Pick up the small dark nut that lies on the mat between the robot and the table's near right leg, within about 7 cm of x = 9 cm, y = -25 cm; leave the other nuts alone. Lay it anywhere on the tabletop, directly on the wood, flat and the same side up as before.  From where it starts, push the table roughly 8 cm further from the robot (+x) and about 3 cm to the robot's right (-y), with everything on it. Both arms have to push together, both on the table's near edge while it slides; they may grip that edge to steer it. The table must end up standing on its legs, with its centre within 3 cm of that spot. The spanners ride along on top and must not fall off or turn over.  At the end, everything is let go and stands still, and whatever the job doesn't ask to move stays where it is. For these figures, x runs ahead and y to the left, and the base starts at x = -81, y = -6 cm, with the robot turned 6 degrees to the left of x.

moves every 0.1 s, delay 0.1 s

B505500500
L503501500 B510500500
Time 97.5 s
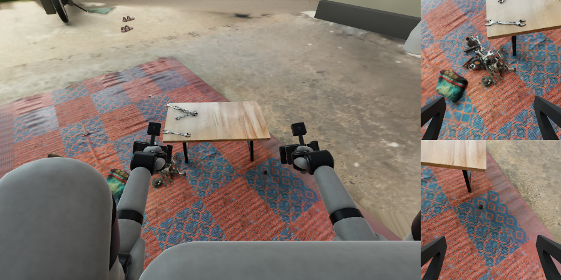C546 R587655383511566575598481502089e578603266 L449654383487563576598519500089e460604265

L503500500 B515499500
L502500500 B518499500
L503500500 B519499500
L503501500 B519499500
B519499500
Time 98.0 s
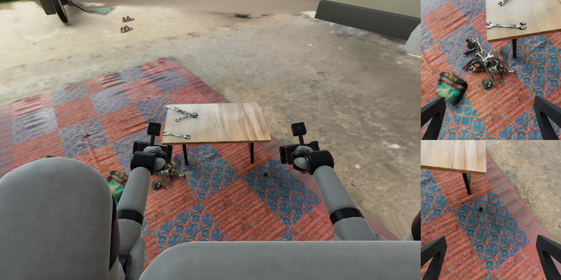C546 R587655383511566575598481502089e578603265 L449654383487563576598519500089e460604265

B519499500
B519499500
B519499500
B519499500
B519498500
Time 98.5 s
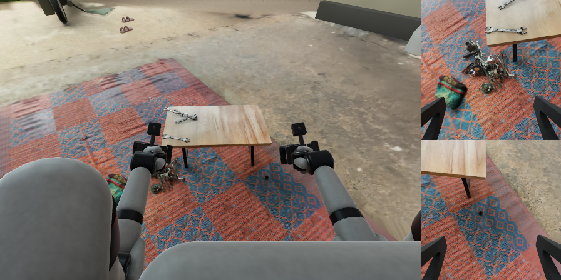C546 R587655383511566575598481502089e578603265 L449654383487563576598519500089e460604265

B519498500
B519498500
B519499500
B519499500
B519499500
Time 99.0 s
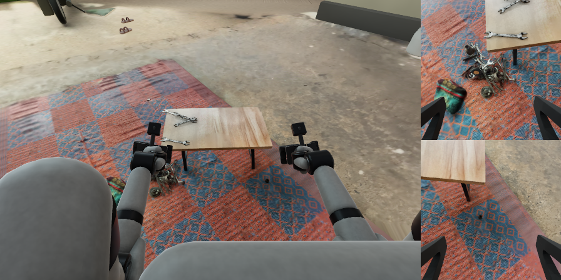C546 R587655383511566575598481502089e578603265 L449654383487563576598519500089e460604265

B519499500
B519499500
B519499500
B519498500
B519498500
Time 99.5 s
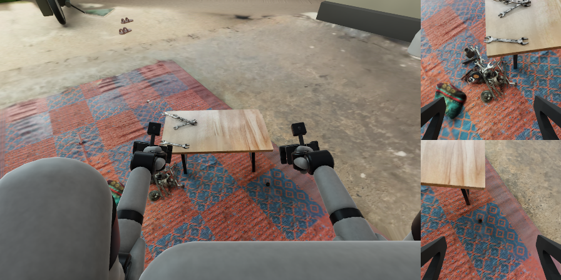C546 R587655383511566575598481502089e578603265 L449654383487563576598519500089e460604265

B519498500
B519499500
B519499500
B519499500
B519499500
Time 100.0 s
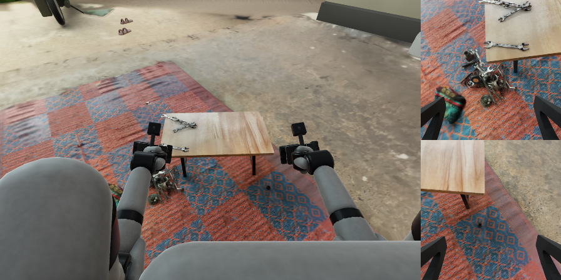C546 R587655383511566575598481502089e578603265 L449654383487563576598519500089e460604265

B519499500
B519499500
B519498500
B519498500
B519498500
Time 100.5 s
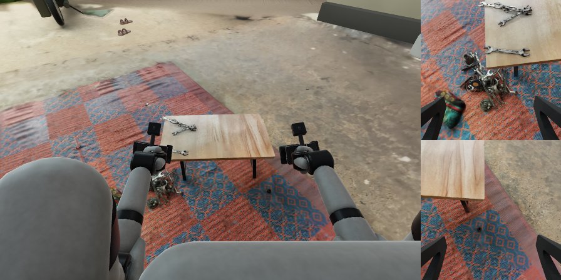C546 R587655383511566575598481502089e578603265 L449654383487563576598519500089e460604265

B519499500
B519499500
B519499500
B519499500
B519499500
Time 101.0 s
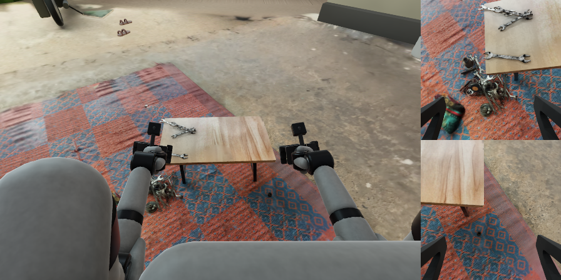C546 R587655383511566575598481502089e578603265 L449654383487563576598519500089e460604265

B519499500
B519498500
B519498500
B519498500
B519499500
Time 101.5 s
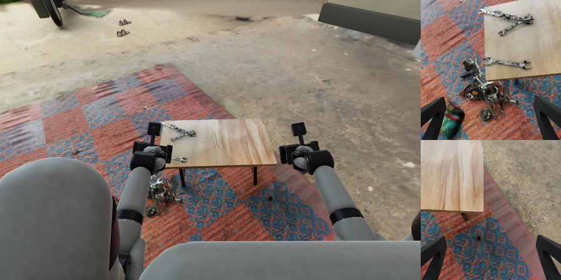C546 R587655383511566575598481502089e578603265 L449654383487563576598519500089e460604265

B519499500
B519499500
B519499500
B519499500
B519499500
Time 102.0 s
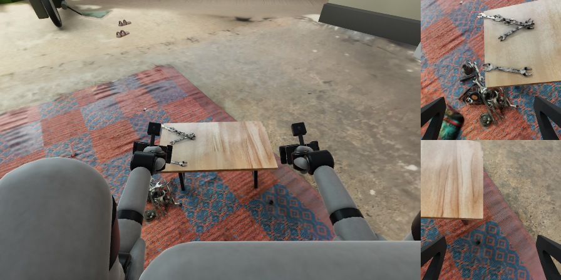C546 R587655383511566575598481502089e578603265 L449654383487563576598519500089e460604265

B518499500
B518498500
B518498500
B519498500
B519499500
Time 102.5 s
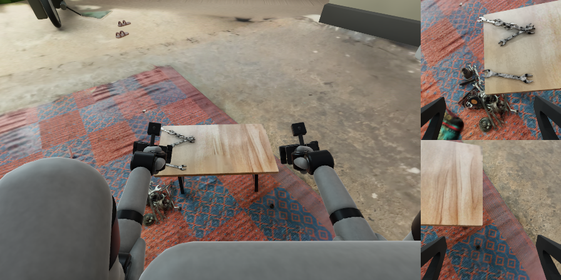C546 R587655383511566575598481502089e578603265 L449654383487563576598519500089e460604265

B519499500
B519499500
B519499500
B519499500
B519498500
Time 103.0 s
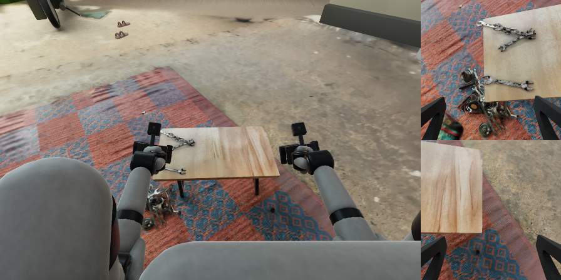C546 R587655383511566575598481502089e578603265 L449654383487563576598519500089e460604265

B519498500
B519498500
B519499500
B519499500
B519499500
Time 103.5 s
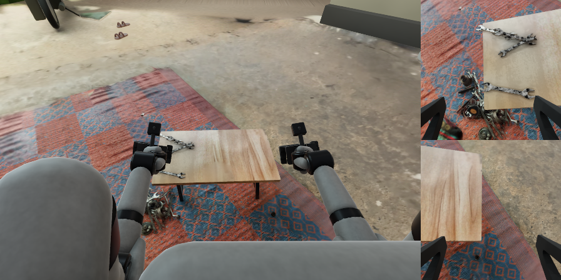C546 R587655383511566575598481502089e578603265 L449654383487563576598519500089e460604265

B519499500
B519499500
B519499500
B519499500
B519498500
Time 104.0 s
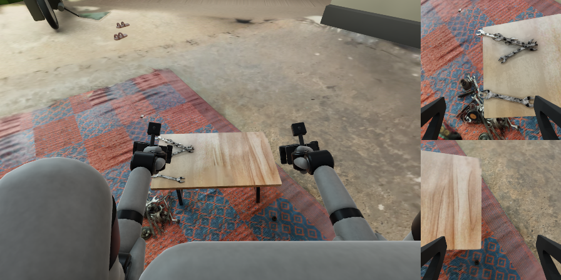C546 R587655383511566575598481502089e578603265 L449654383487563576598519500089e460604265

B519498500
B519498500
B519499500
B519499500
B519499500
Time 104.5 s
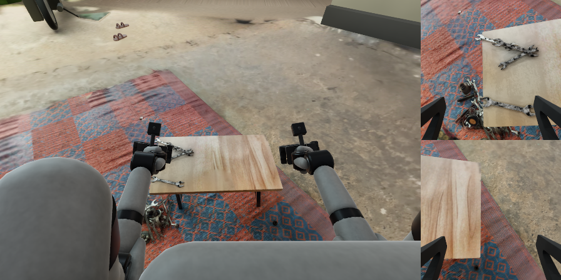C546 R587655383511566575598481502089e578603265 L449654383487563576598519500089e460604265

B519499500
B519499500
B519499500
B514499500
B509499500
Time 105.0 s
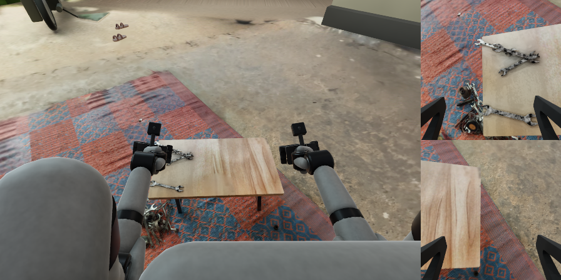C546 R587655383511566575598481502089e578603265 L449654383487563576598519500089e460604264

hold
hold
hold
hold
R501503496500501501470 L498496496502502505500
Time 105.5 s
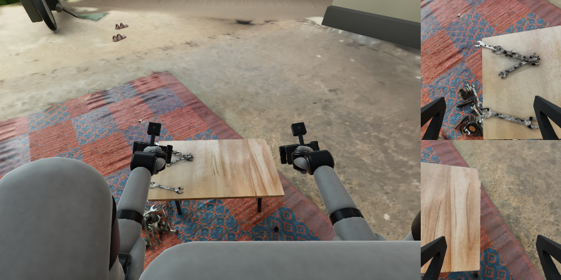C546 R587655383511566575598481502089e578604265 L449654383487563576598519500089e459604263

R502507492499502502470 L496492492504504510500
R504513485498502503483 L493487486506508517500
R506516480498503504500 L489485482507509523500
R507518477498504504500 L489484480508510525500e484503468
R507519477498504504500e491509482 L491484479509511525500e486502468
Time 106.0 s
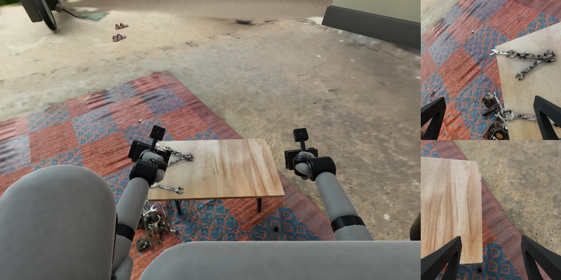C546 R588661376511568573599485499059e577606260 L446647377479549584587549492089e452604255

R507518477498504504500e490509483 L493485478508511524500
R505517478498504504500 L491485478508511524500
R502517479499504504500 L492482480508511524500
R505517479499504504500 L492482480508511525500e489497473
R505517479498504505500 L494483480508511525500e495499473
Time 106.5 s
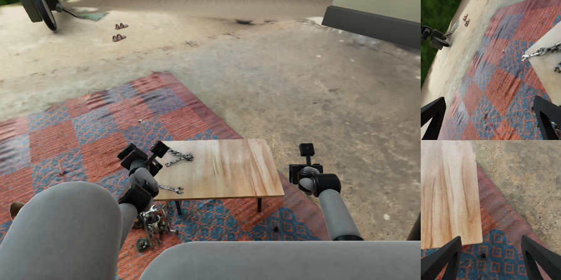C546 R591670365512571570599490492059e574609253 L443639368480526594554583488089e443602242

R505517479498504505500 L493486479508510523500
R505516480499504505500 L494484479508511523500
R504516480499503505500 L491480480508511525500
R504515481499503504500 L493482483508510523500e496496480
R504513484499503504500 L495486485507509520500e505502480
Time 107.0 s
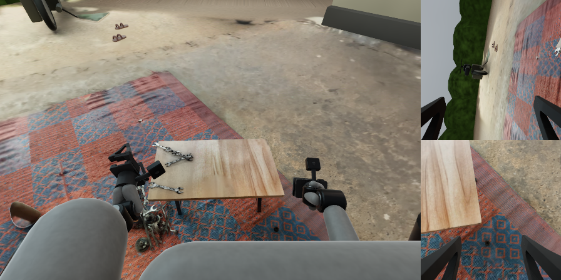C546 R594678355512574566599496487059e572610247 L439630358492506599513599495089e438598232

R502509489500502503500 L498492487504505512500
R501506493500502502500 L501494491503504507500
R500502496 L502494497502503504500
L500497500e507504497
L499498501e508505497
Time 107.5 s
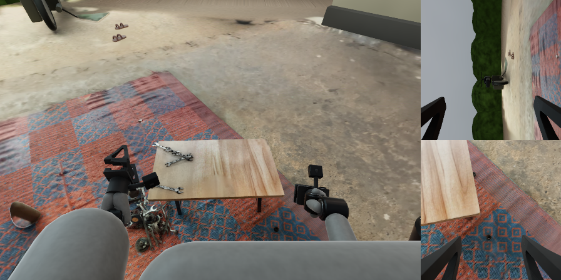C546 R594681352511575566599499484059e571611244 L438628354498500600499600500089e438598228

hold
hold
hold
hold
hold
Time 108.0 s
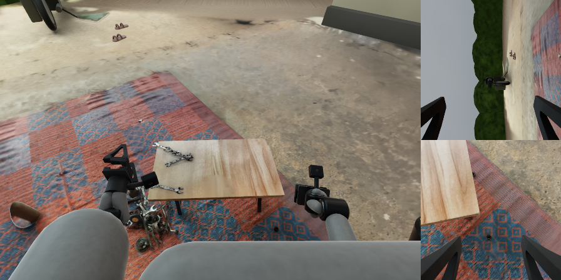C546 R595681352511574566599499484059e571612244 L438628354497500600499600500089e439600227

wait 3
R500507500e501507500 L500507500e500507499
R500515500e501514500 L500514500e500514499
R500521500e501519500 L500519500e500520499
R500522500e500521500 L500520500e500521499
R500522500e500521500 L500520500e500522500
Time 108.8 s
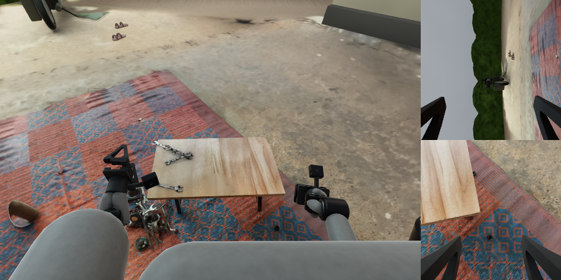C546 R594680352511574566599500484059e571611244 L438628354497501600500600499089e440599227

R500522500e501521500 L500520500e500522500
R501522500e501522500 L500520500e500522500
R500523500e500522500 L500520500e500522500
R500523500e500522500 L499520501e500522500
R501522500e501521500 L499520501e500521501
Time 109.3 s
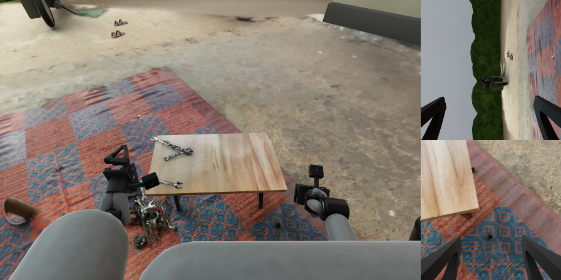C546 R594680352511574566599500484059e571611244 L438628354497501600500600499089e440599227

R501522500e501521500 L499520501e500521501
R501522500e501521500 L499521500e500521500
R500523499e500522500 L499521500e500522500
R500523499e500522500 L499520501e500522501
R500523500e501522500 L499521501e500522501
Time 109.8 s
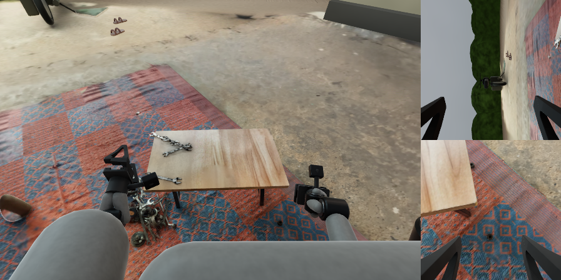C546 R594680352511574566599500484059e571611244 L438628354497501600500600499089e440599227

R501523500e501522500 L499521501e500522501
R500523500e500522500 L499521500e500522500
R499523500e500522500 L499521500e500521500
R500522500e500521500 L499520501e500521501
R500522500e501521500 L499520501e500521501
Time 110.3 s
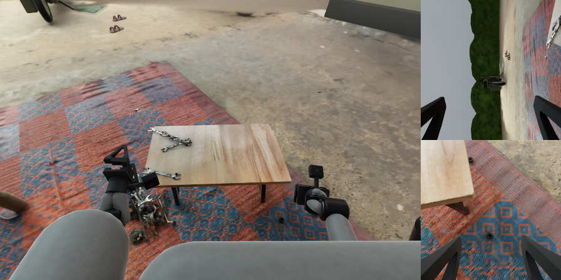C546 R594681352511574566599500484059e571611244 L438628354497501600500600499089e440599227

R500522500e501522500 L499521501e500522501
R500523500e500522500 L499521500e500522500
R499523500e500522500 L499521500e500522500
R500522500e500522500 L499521501e499521501
R500522500e500522500 L499521501e500521501
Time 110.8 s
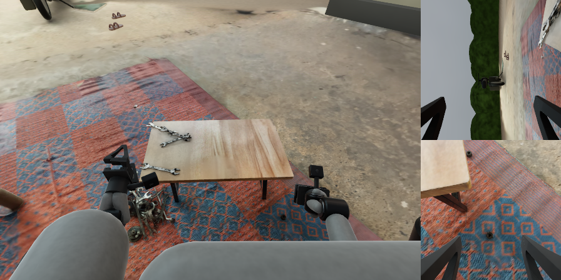C546 R594681352511575566599500484059e571611244 L438628354497501600500600499089e440599227

R500522500e501522500 L499521500e500521500
R501522500e501522500 L499521500e500521500
R500522500e500522500 L499521501e500521501
R500522500e500522500 L499521500e500521501
R500522500e500522500 L500521500e500522500
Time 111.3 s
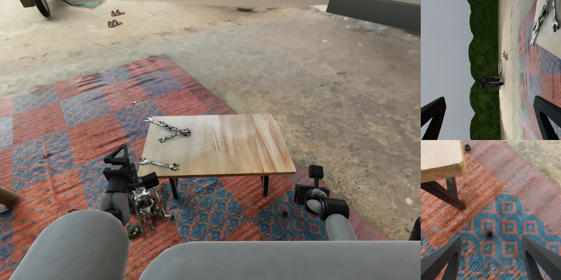C546 R594681352511575566599500484059e571611244 L438628354497501600500600499089e440599227

R501522500e501522500 L500521501e500522501
R501521500e501522500 L499521501e499522501
R500521501e500522500 L499521500e500521501
R500522501e500521500 L499521500e500521500
R500522500e500521500 L499521501e499521501
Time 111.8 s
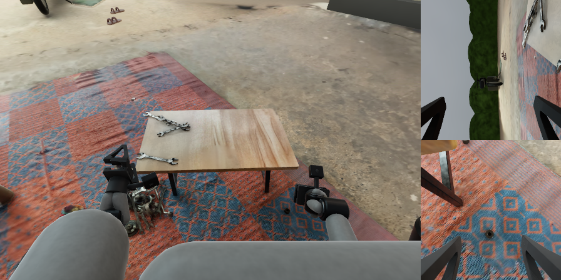C546 R594681352511575566599500484059e571611244 L438628354497501600500600499089e440599227

R501522500e501522500 L499521501e500522501
R500522500e501522500 L499521500e500522500
R500522500e500522500 L500521500e500522500
R499522500e500522500 L499521501e499521501
R500522500e500522500 L499521500e499521501
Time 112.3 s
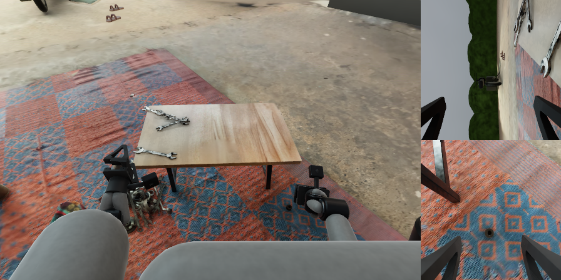C546 R594681352511575566599500484059e571611244 L438628354497501600500600499089e440599227

R500522500e501521500 L499521500e500521500
R500522500e501522500 L499521501e500522501
R500521501e500522500 L499521501e500522501
R499522501e500522500 L500521500e500522501
R500522500e500521500 L500521500e500521500
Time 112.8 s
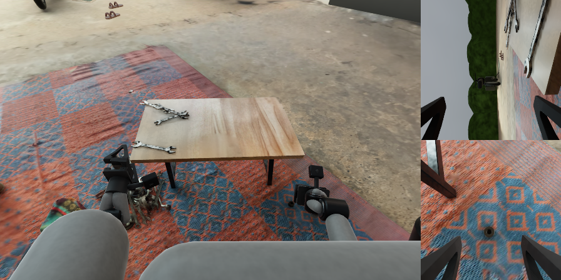C546 R594681352511575566599500484059e571611244 L438628354497501600500600499089e440599227

R500521500e500521500 L499521501e499521501
R500521501e501522500 L499521501e499522501
R501522501e501522500 L499520500e500522500
R500522501e500522500 L499521500e500522500
R499522500e500522500 L499521501e499521501
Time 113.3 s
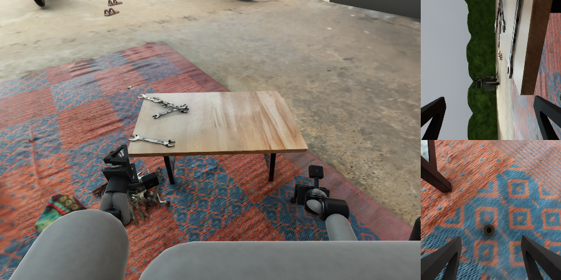C546 R594681352511575566599500484059e571611244 L438628354497501600500600499089e440599227

R500522500e500521500 L499521501e499521501
R500522500e500521500 L499521500e500521500
R500521500e501522500 L499520500e500521500
R500522500e501522500 L500520501e499522500
R500522500e500522500 L500521501e499522501
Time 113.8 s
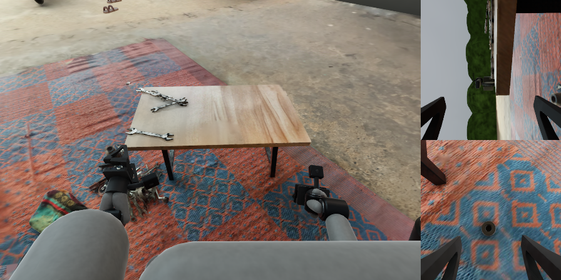C546 R594681352511575566599500484059e571610244 L438628354497501600500600499089e440599227

R499516501e500516500 L499515501e500516501
R500509501e500509500 L499509500e500509500
R500505500e501505500 L500504500e499505500
R500504500e501505500 L499503500e499504500
R500504500e501506500 L499504500e499505500
